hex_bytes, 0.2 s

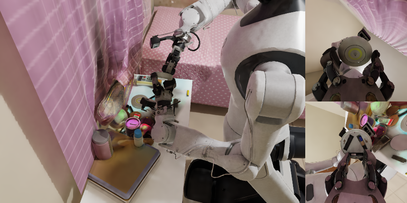R 61 666 840, -39 59 -71, -8 74 66, 40. L 36 676 825, -6 -50 86, -67 -63 -41, 94. Camera 936, 0 71 71, 100 1 0

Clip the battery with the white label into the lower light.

8038027F4800800800C2A80D8007F77FA80F801815
